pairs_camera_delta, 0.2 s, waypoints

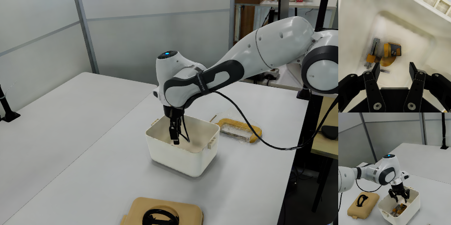R 33 97 1105, 11 82 55, 15 -57 81, 60. Camera 787, -7 -83 -55

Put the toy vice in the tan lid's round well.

position x=-15 y=+15 z=+12 rotation rx=-1.1 ry=-2.1 rz=+1.2 grip=-1
